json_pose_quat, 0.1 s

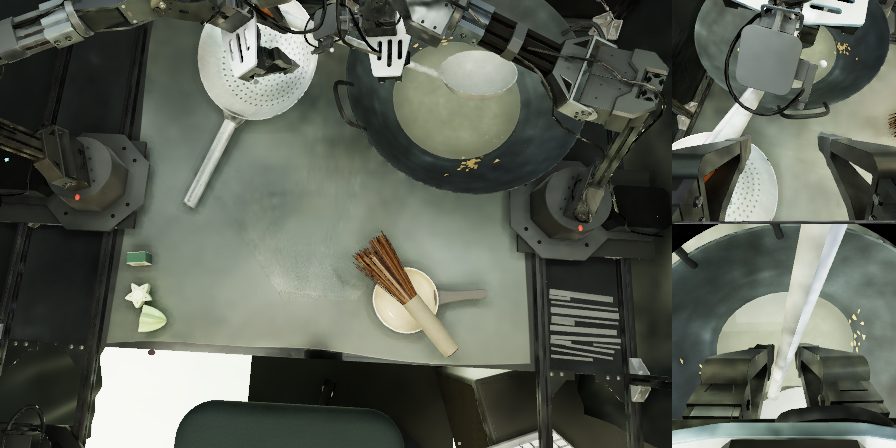R 178 -105 240, 9 -16 -98, 100 3 8, 14. L 143 67 318, 16 -65 -74, -97 -24 0, 54. Camera -284 -27 1012, 22 1 -98, 6 -100 1
{"right": {"position": [0.178, -0.105, 0.240], "rotation": [0.089, 0.695, 0.713, -0.028], "gripper": 0.014}, "left": {"position": [0.143, 0.067, 0.318], "rotation": [0.222, 0.734, -0.575, 0.285], "gripper": 0.054}}

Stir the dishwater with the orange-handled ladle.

{"right": {"position": [0.186, -0.108, 0.232], "rotation": [0.150, 0.693, 0.705, -0.019], "gripper": 0.000}, "left": {"position": [0.146, 0.072, 0.315], "rotation": [0.233, 0.720, -0.593, 0.275]}}
